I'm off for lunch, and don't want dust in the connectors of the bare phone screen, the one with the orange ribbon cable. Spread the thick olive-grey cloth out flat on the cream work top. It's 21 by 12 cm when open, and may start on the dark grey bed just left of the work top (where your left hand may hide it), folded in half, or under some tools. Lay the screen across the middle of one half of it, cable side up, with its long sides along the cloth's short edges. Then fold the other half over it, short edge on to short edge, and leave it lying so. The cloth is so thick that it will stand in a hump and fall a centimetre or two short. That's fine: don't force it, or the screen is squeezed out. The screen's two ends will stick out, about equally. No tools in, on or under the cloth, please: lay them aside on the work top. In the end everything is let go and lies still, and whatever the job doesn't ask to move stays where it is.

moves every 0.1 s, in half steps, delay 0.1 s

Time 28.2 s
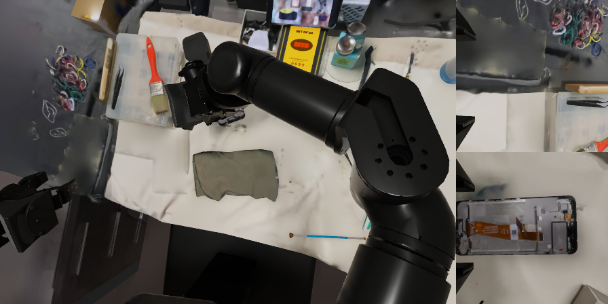C604 R457675275499600500596501529081e524591239 L360649230507589544599500484083e326590137

R486508547
R490514531500498498505
R495520518500498500505
R497522510
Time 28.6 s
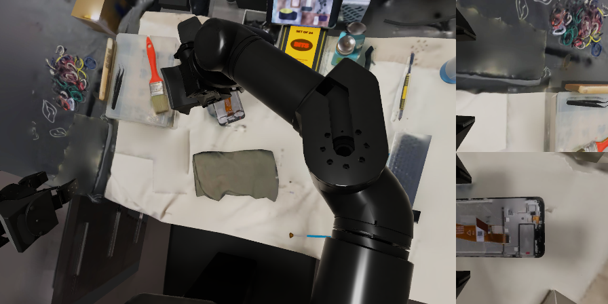C604 R454678283500600500595500531091e513590241 L360649230507589544599500484083e326590137

R498520506
R496516504
R496514504
R498510504
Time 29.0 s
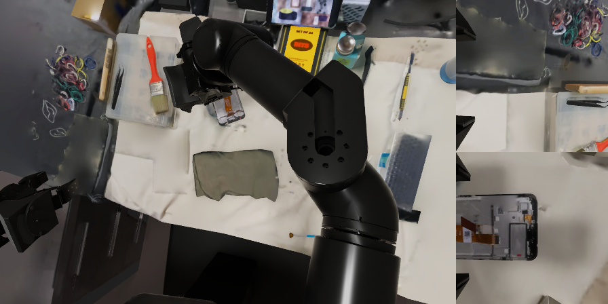C604 R454682285500600500595500531093e509591241 L360649230507589544599500484083e326590137

R500510502
R500512500
R500510498
R500506498500498500487
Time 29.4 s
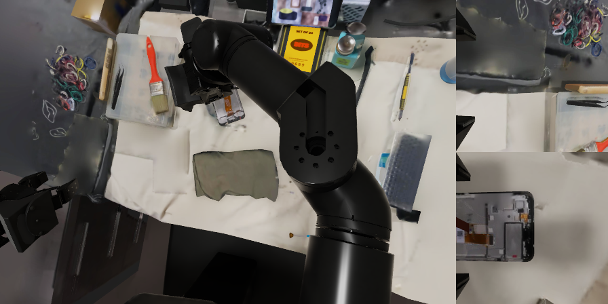C604 R454684285500600500595500531093e507592241 L360649230507589544599500484083e326590137

R498502498500498500487
R498502498500498500481e498512496
R498502498500500500488e496512496
R496502496498502500483
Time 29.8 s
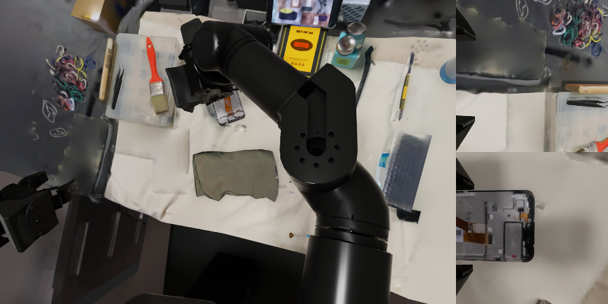C604 R454684286500600501595500532077e507593241 L360649230507589544599500484083e326590137

R500504496498500500486
R500506496500498500489
R502506496500498500489
R502506496500500500489
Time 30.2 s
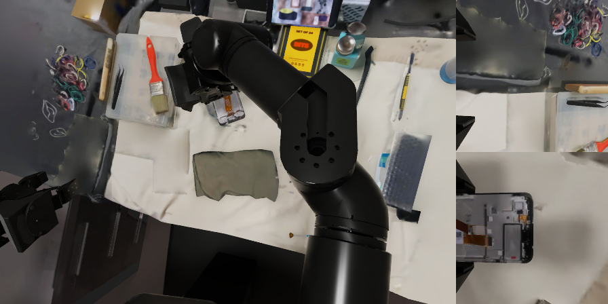C604 R453683286500600500595500531073e507593241 L360649230507589544599500484083e326590137

R500506496
R502506496
R502506496
R502506496
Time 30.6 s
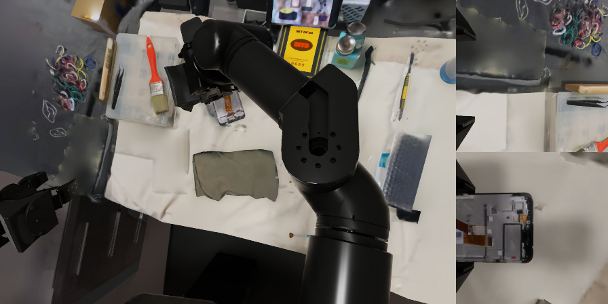C604 R453683286499600500595501531073e508592241 L360649230507589544599500484083e326590137

R500506496
R502506496
R502506496
R502506496
R502506496
R502506496
R500506496
R500506496
R502506496
R502476494
R503446490
R512442473502502500490
R521454456502508500490
R524470442500508502490
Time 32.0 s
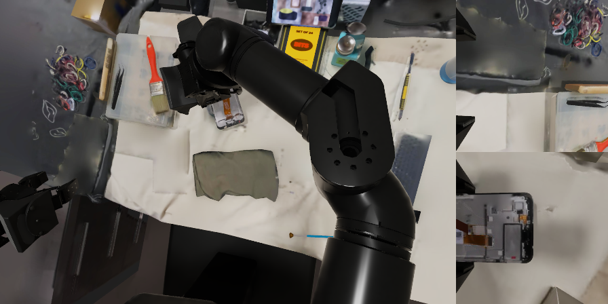C604 R455676281501600500596500529073e516591240 L360649230507589544599500484083e326590137

R523484438500506502490
R527490436502506502490
R529494432502508500490
R517494459
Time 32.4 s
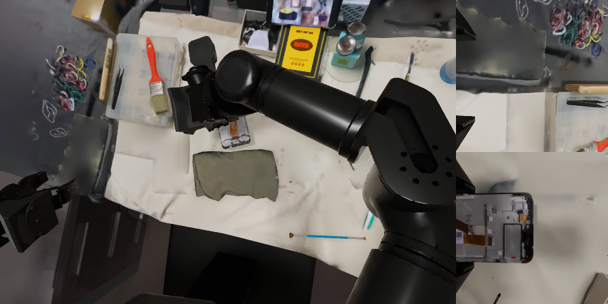C604 R461673268500600499597500522073e531593235 L360649230507589544599500484083e326590137

R515494459500504502490
R522494452502508502490
R531496435502510500490
R517496461e533488485
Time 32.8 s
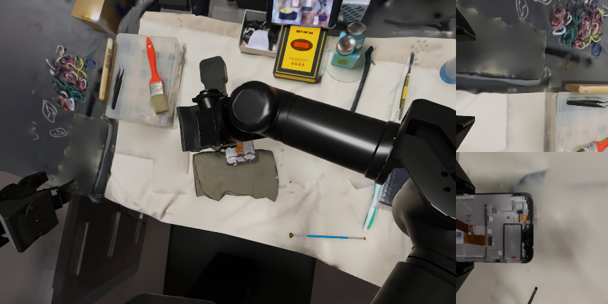C604 R465673258500600499599500517073e541595230 L360649230507589544599500484083e326590137

R517494461502504500490e531484488
R527490456504508498490
R531492437504508500490
R517496461
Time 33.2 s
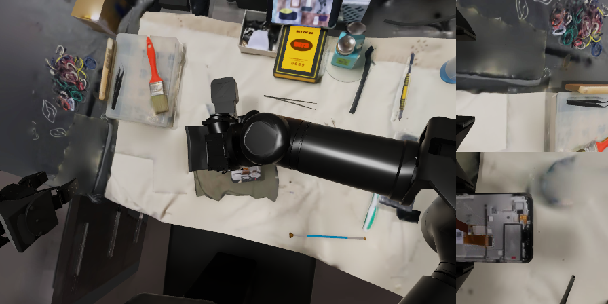C604 R469673247500600499599500511073e548593226 L360649230507589544599500484083e326590137

R517496461502504500490
R521496462502508500490e527490480
R523498454502506500490e529486480
R519496466504504498490
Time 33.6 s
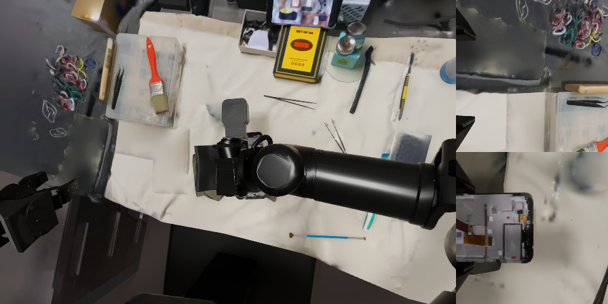C604 R473673237500600498600501506073e554593221 L360649230507589544599500484083e326590137

R511494481
R507504491
R506514498502502500490
R504516500
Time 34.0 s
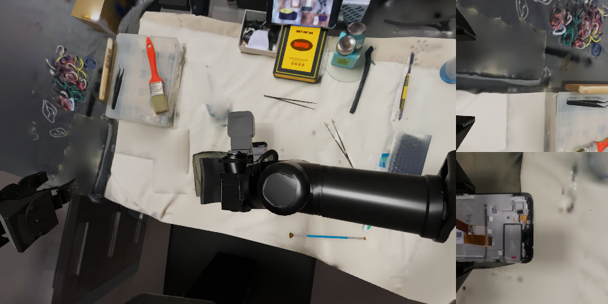C604 R475674232500600499600500505073e557593219 L360649230507589544599500484083e326590137

R504512502e498492504
R504508504e499488508
R502506506
R498504506
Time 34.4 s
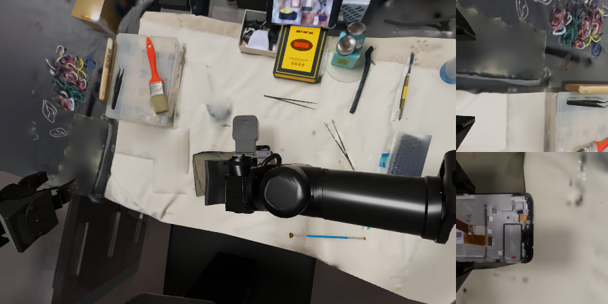C604 R476677231500600498600500503073e557592219 L360649230507589544599500484083e326590137

R498506506
R500506506
R500502506
R499498508
